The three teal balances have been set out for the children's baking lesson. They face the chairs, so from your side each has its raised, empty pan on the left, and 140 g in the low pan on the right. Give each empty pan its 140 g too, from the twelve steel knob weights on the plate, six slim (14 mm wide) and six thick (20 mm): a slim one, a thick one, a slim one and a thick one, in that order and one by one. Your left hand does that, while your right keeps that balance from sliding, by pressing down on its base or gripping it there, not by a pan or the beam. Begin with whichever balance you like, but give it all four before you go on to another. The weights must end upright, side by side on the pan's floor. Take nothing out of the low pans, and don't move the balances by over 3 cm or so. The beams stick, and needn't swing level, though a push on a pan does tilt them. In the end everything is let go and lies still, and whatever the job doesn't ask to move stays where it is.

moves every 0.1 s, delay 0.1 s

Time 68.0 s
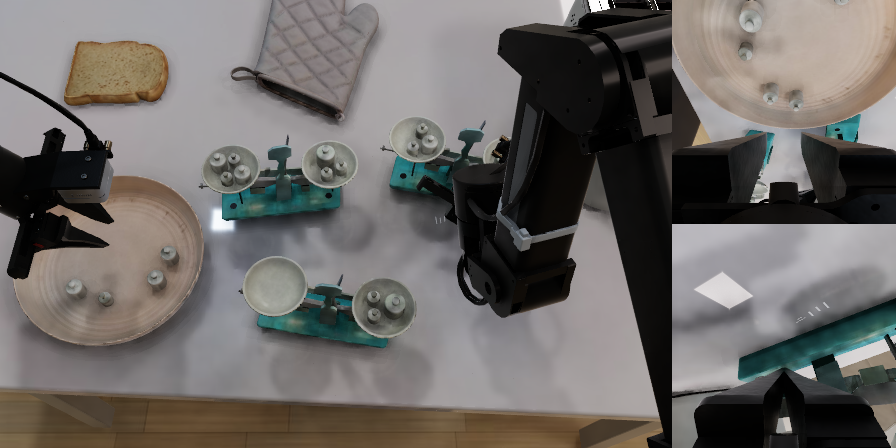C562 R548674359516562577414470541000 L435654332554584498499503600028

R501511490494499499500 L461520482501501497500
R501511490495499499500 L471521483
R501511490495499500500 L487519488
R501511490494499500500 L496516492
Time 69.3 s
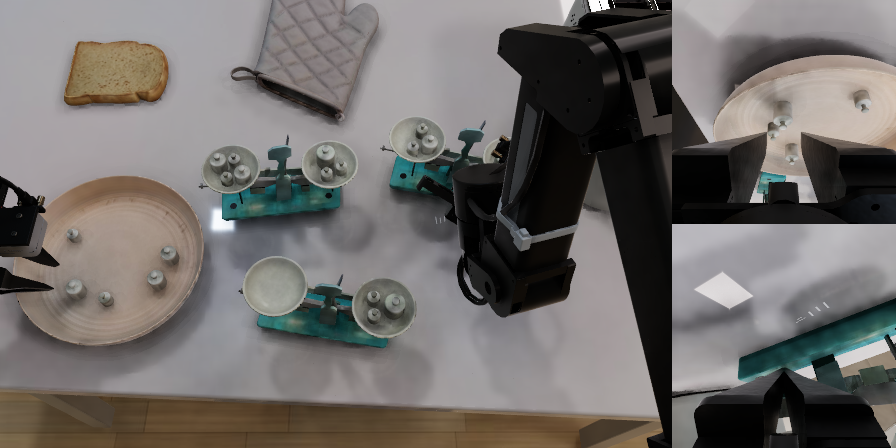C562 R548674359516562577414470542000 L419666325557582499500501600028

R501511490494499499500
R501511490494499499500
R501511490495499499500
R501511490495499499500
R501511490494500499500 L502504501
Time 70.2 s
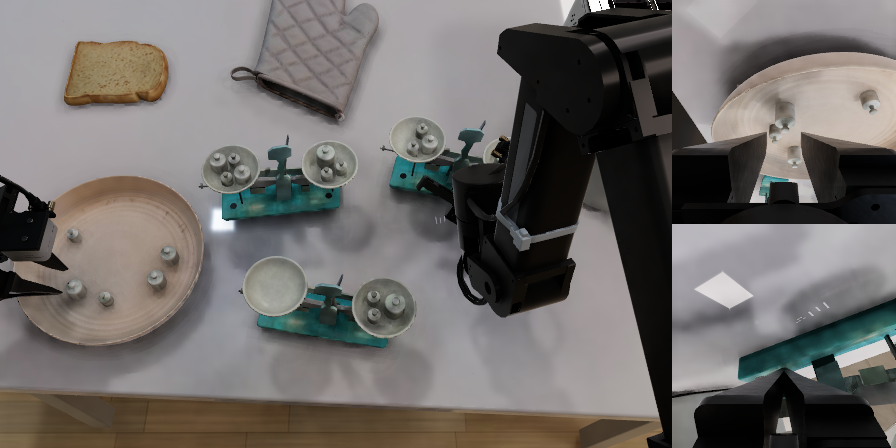C562 R548674359516562577414471542000 L421669324557582498501502600028

R501511490494499500500 L506512502
R501511490494499500500 L505508502
R501511490494499499500 L504506501
R501511490494499499500 L503504501
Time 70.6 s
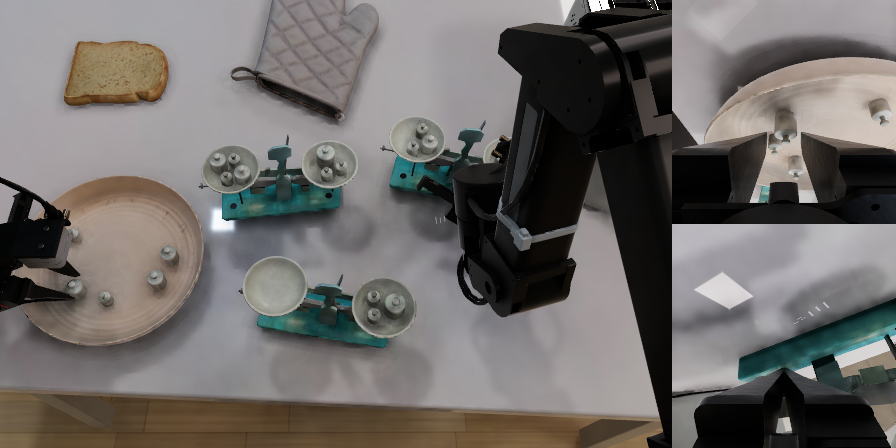C562 R548674359516562577414470541000 L423672324556583498501502600028

R501511490494499499500 L503503501
R501511490495500499500 L502502501501498498483
R501511490495500499500 L502501501501498498483
R501511490494499499500 L501501501500498498490
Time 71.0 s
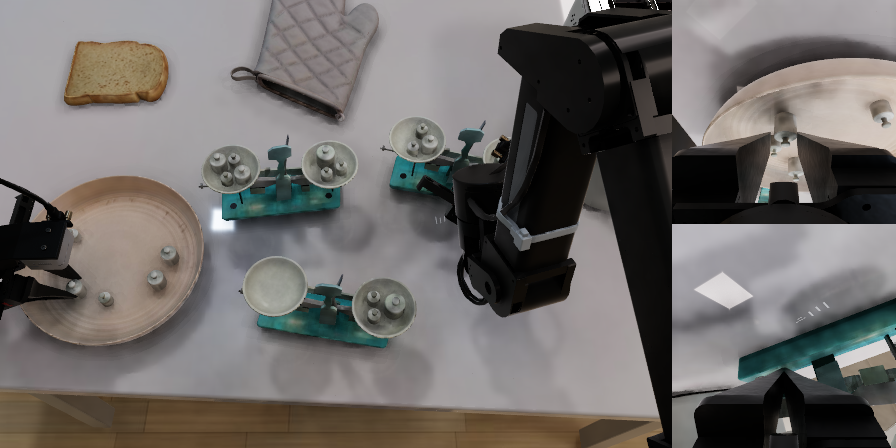C562 R548674359516562577414470542000 L423673324557582498501501600021

R501511490494499499500 L501501501500499499493
R501511490494499499500 L501501501500499499493
R501511490494499500500 L500501501500499500493
R501511490494499500500
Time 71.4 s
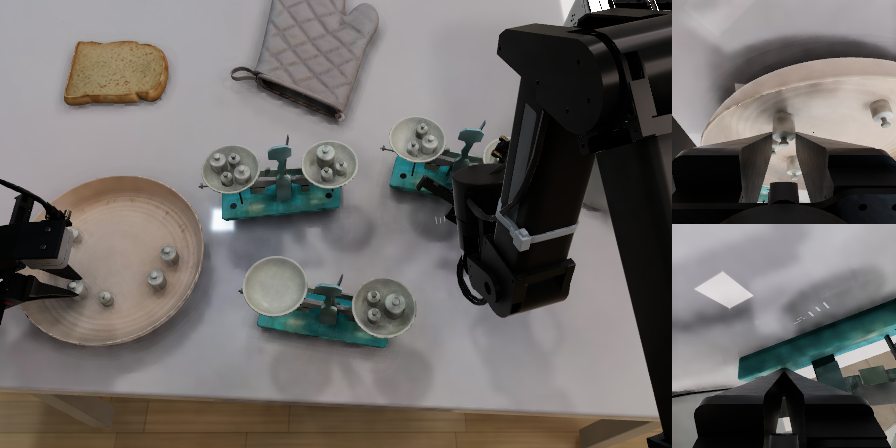C562 R548674359516562577414471542000 L423673324558582499500501600019

R501511490494499499500
R501511490494499499500
R501511490494499499500
R501511490494499499500 L500492500
R501511490494499499500 L500483500
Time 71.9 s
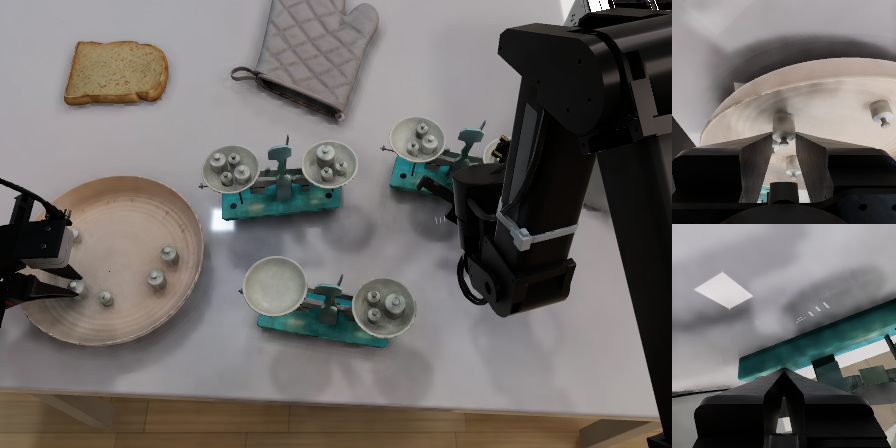C562 R548674359516562577414470541000 L424672324558582499499501600019

R501511490494500500500 L508469503
R501511490494500500500 L516459506
R501511490495499499500 L535457511
R501511490495499499500 L548458515
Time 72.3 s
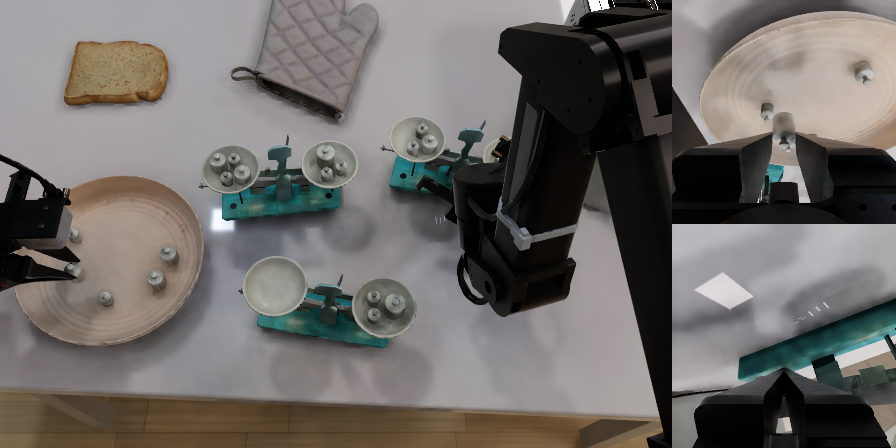C562 R548674359516562577414470542000 L427662327556583500500500600019

R501511490495499499500 L559462519498500497490
R501511490494499499500 L560465520497499497490
R501511490494499499500 L562469520497498498490
R501511490494499499500 L563471521497498499490
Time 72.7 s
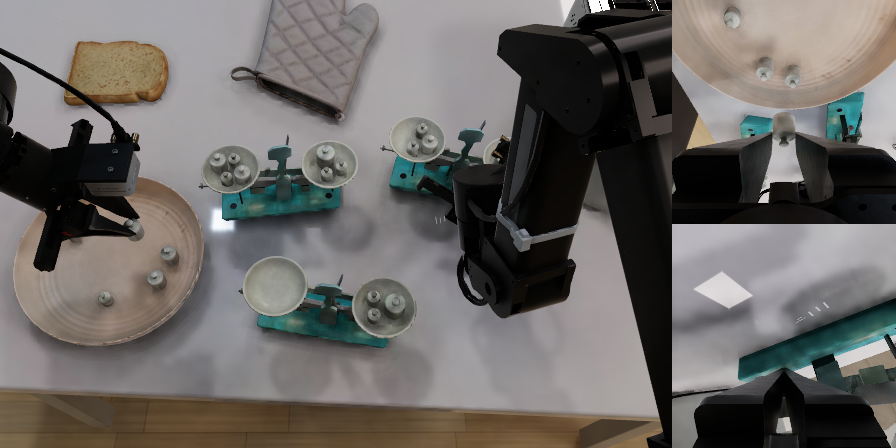C562 R548674359516561577414470541000 L448650335556583497503502600019

R501511490494499499500 L564474521498498499490
R501511490494499499500 L563475521498497499490
R501511490494499499500 L563478522
R501511490494499499500 L563480523
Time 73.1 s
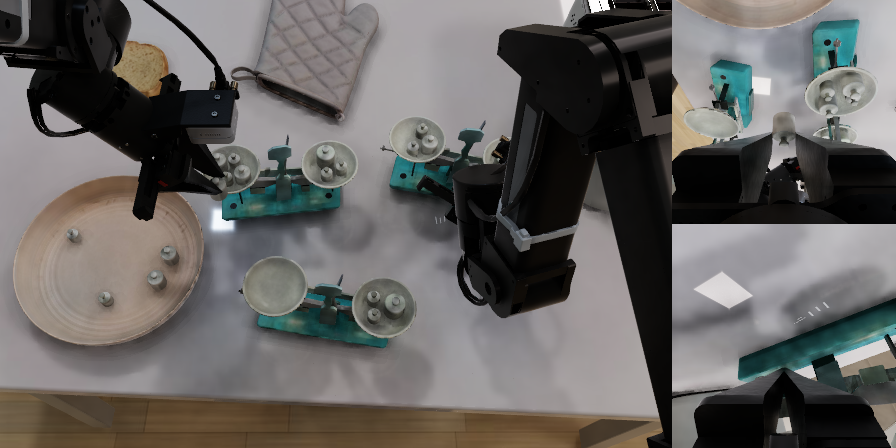C562 R548674359516561577414470541000 L475640345556583495503504600019

R501511490494499499500 L563486524
R501511490494500499500 L562489525
R501511490494499499500 L561494528500498501490
R501511490494499499500 L559498530501498500490
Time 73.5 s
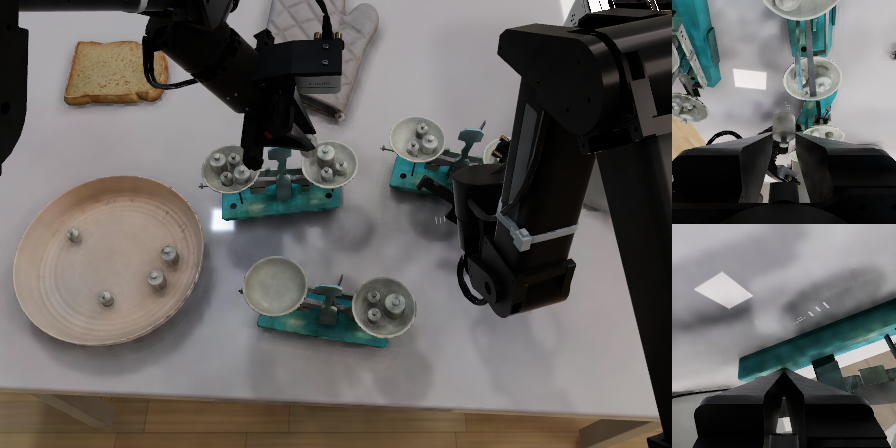C562 R548674359516562577414470542000 L497637354556583496502504600019

R501511490494499499500 L554503530
R501511490494499500500 L549506529501497499490
R501511490494499500500 L539511522
R501511490494499499500 L531515517
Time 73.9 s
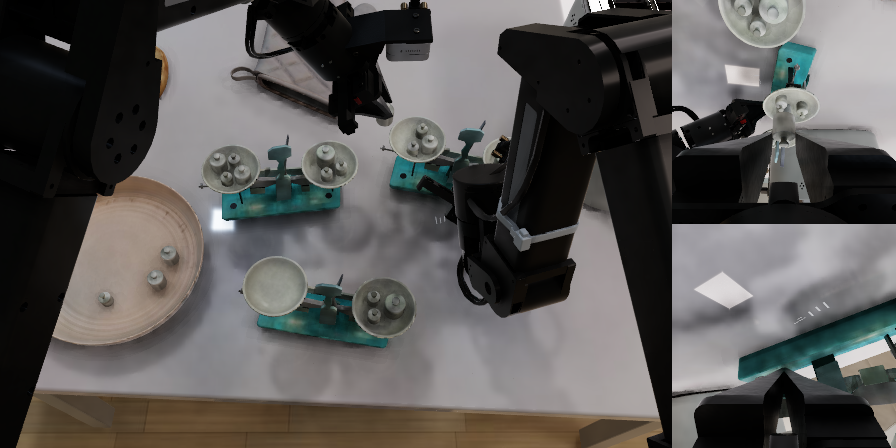C562 R548674359516562577414470541000 L519641367557582498501502600019

R501511490494499499500 L517519509
R501511490494500499500 L507521504
R501511490494500499500 L502517504
R501511490494499499500 L502512505
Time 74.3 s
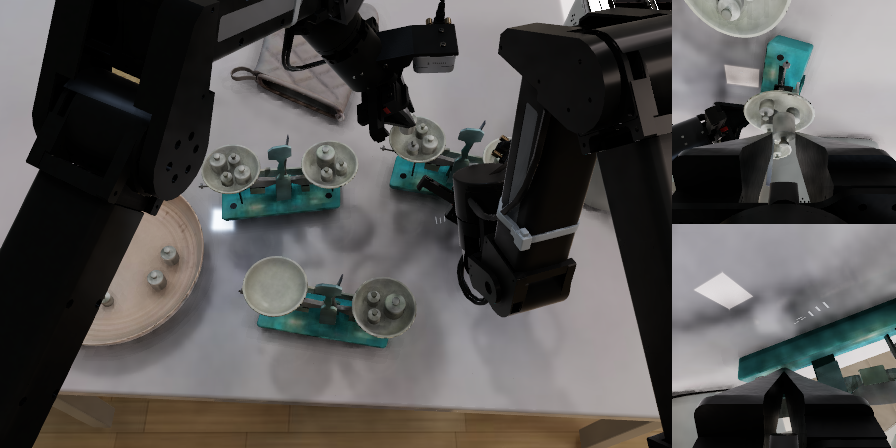C562 R548674359516562577414470542000 L523648368556583497500504600019

R501511490495499499500 L502508504
R501511490495499499500 L502507503
R501511490494499499500 L501505503
R501511490494499499500 L501504502
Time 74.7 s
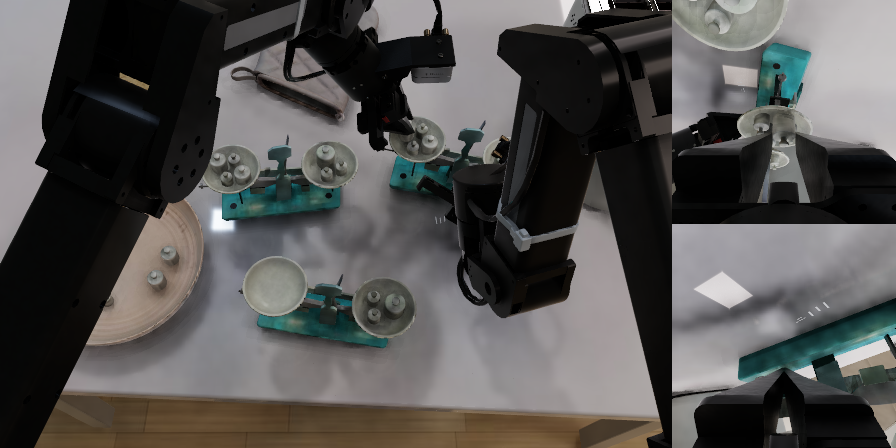C562 R548674359516561577414470541000 L523652369556583498500503600019

R501511490494499499500 L501501502
R501511490494499499500 L501500503
R501511490494499500500 L502499503
R501511490494499500500 L502498503
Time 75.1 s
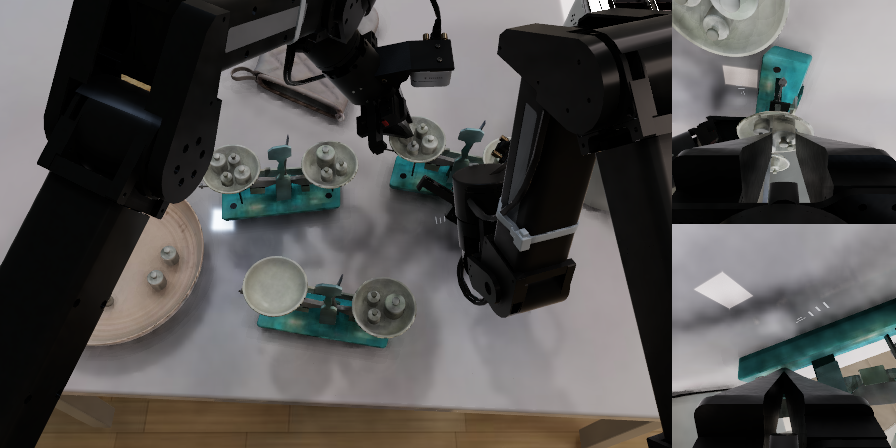C562 R548674359516562577414470542000 L523653368556583497500503600019

R501511490494499499500 L501497503
R501511490494499499500 L502497503
R501511490494500499500 L501498503
R501511490494500499500 L501498502
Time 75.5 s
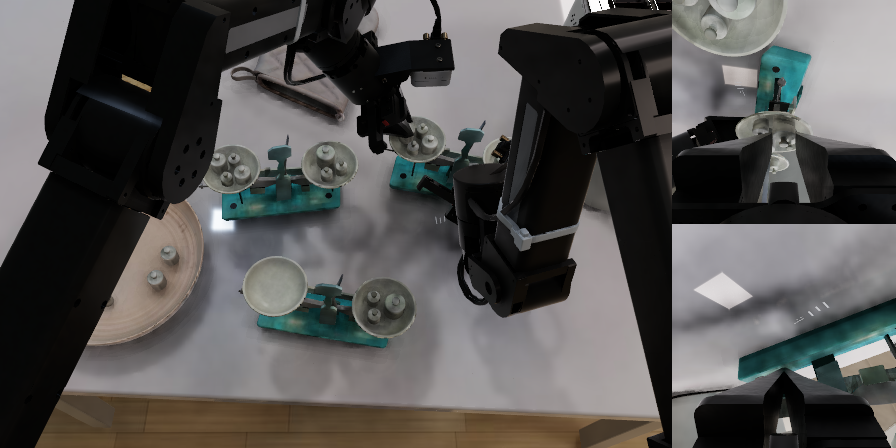C562 R548674359516562577414470541000 L523653369556583498500503600019

R501511490494499499500
R501511490495499499500
R501511490495499499500
R501511490494499499500
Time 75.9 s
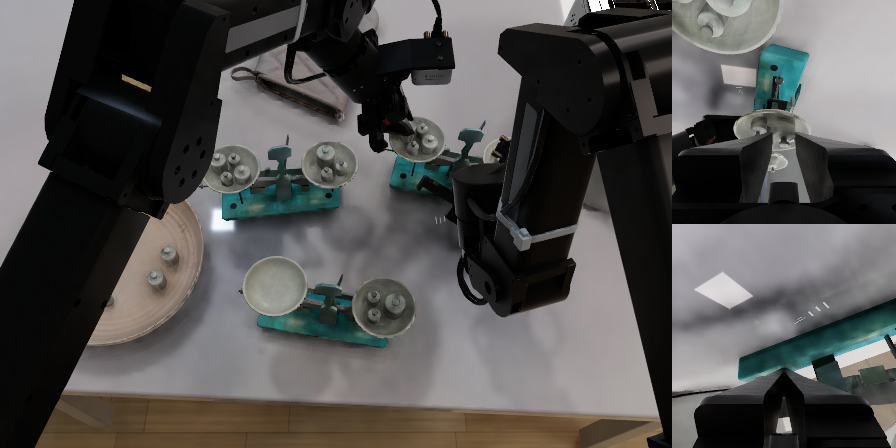C562 R548674359516561577414470541000 L524653369556583498500502600019

R501511490494499499500
R501511490494499499500
R501511490494499499500 L500501500500500500514
R501511490494499499500
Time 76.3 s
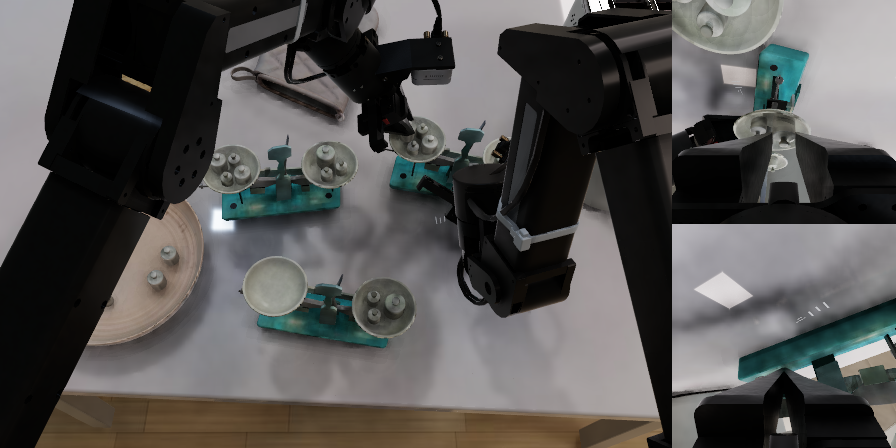C562 R548674359516562577414470542000 L524653369556583498500502600021

R501511490494499499500 L500500500
R501511490494499499500 L499498499500500500492
R501511490494499499500 L498492499500500500491
R501511490494499499500 L498485500500500500494
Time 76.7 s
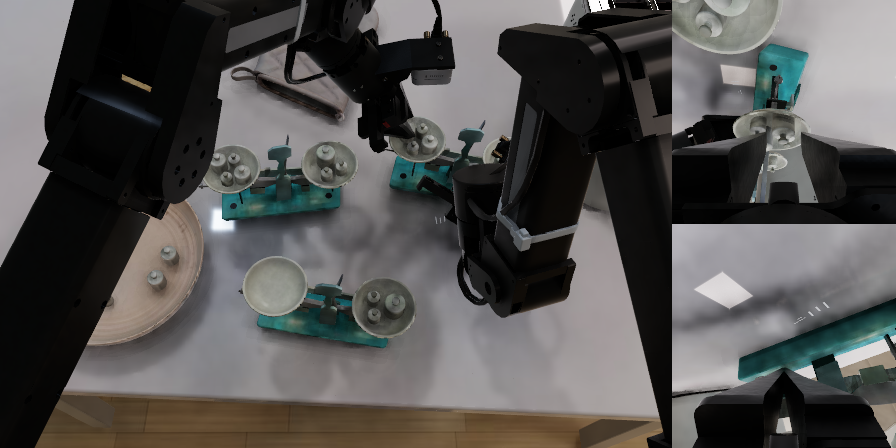C562 R548674359516562577414470542000 L524653369556583498500502600026

R501511490494499499500 L494479499
R501511490494499499500 L490480497
R501511490494499499500 L481485492500501501500
R501511490494499499500 L475490487500503501500
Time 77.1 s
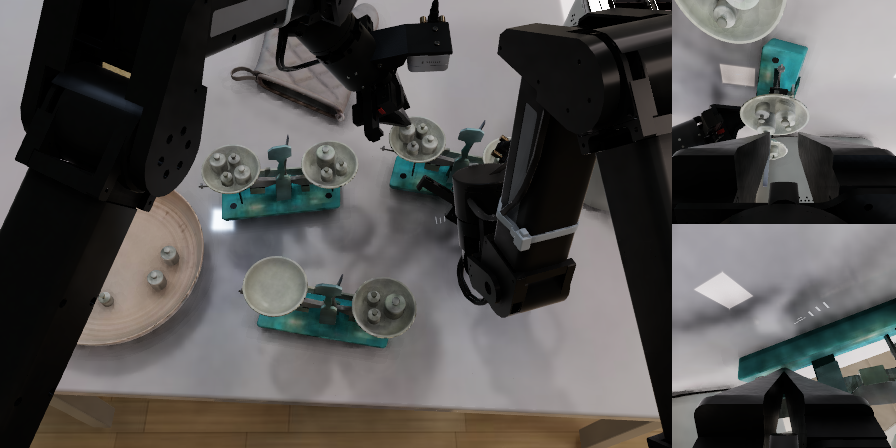C562 R548674359516562577414470542000 L521647368556583499499502600023

R501511490494499499500 L468490480500505500500
R501511490494499499500 L464488476500507500500
R501504495497500500500 L461487473500508500500
R500496500500501500500 L459488470500510500500
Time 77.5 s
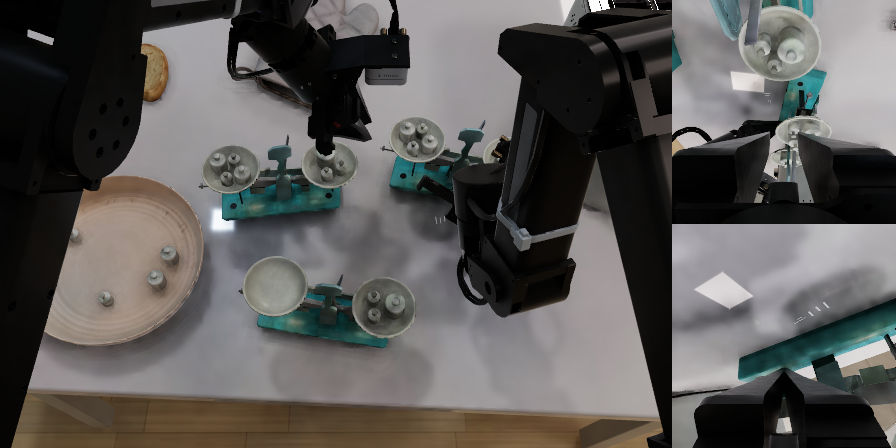C562 R548674359516562577414470542000 L508644360554584495504504600023

R498494496 L456491470499510500500
R495492493 L455494471499510500500
R489484492500501500500 L453499473499509499500
R486475494 L453502475499509498500
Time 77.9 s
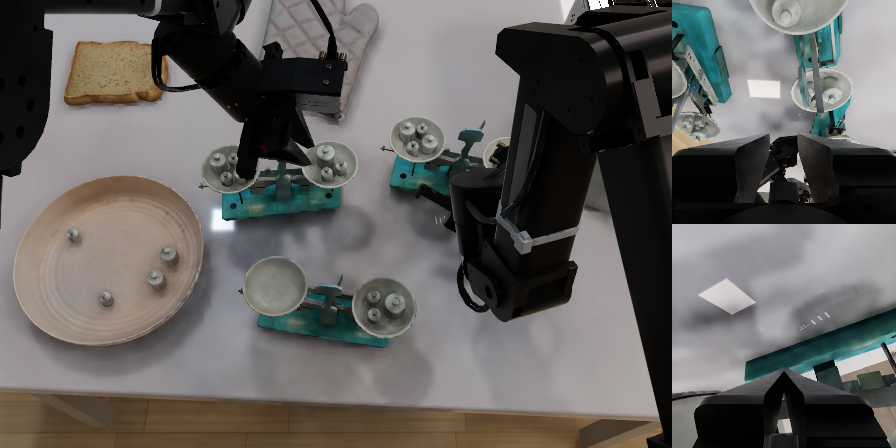C562 R546674355516565574413473542000 L491641349552584489514505599023

R480460497503499497500 L452505478500508497500
R477450497502497494500 L452506480500507497500
R471441502499489487500 L453508481501506496500
R469439502495482480500 L453509481501505496500
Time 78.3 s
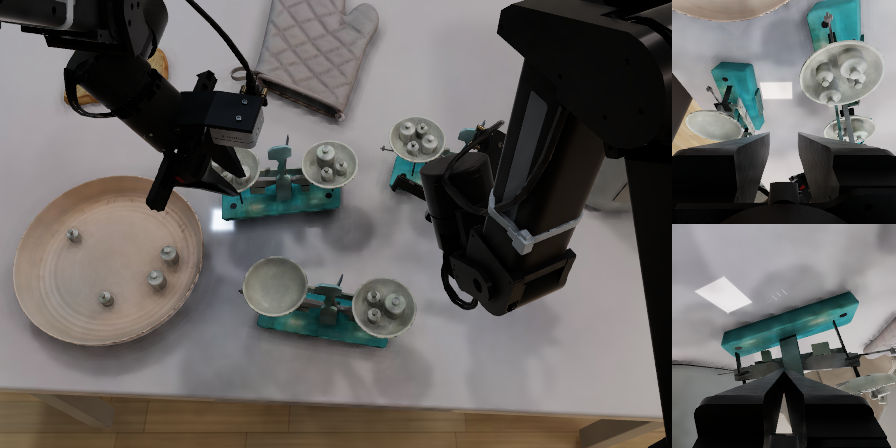C562 R538659352514565574410478537000 L472645342553583485521505598023

R467443501491477476500 L454511481501505497500
R465448499489475474500 L454512482501504498500
R462453497487473474500 L454516479499504498500
R461457495485472474500 L453518478499504499500
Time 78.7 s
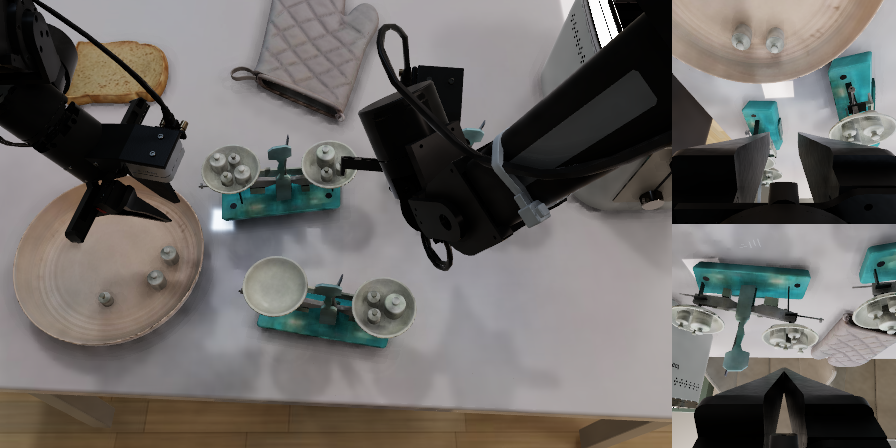C562 R523639351511570570401508507000 L453649336555582486523501597023

R459462492483470475500 L455520476499504500500
R456466488482469476500 L457520476499503500500
R455473483481469478500 L463520478
R456480479481469479500 L468520479
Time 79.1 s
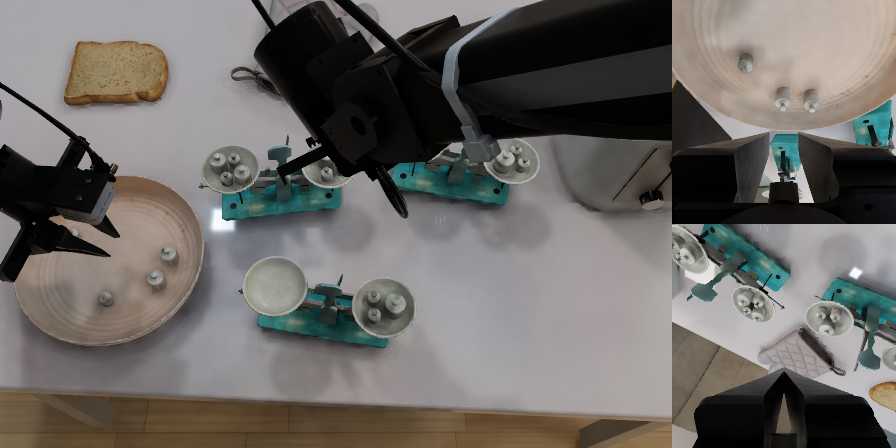C562 R504624346510583555417537459000 L434658328555582486525500597023

R457488475483469481500 L479520482
R458493474485469483500 L486519485499501500500
R455500473490468484500 L495515489
R453504472493467484500 L499511491
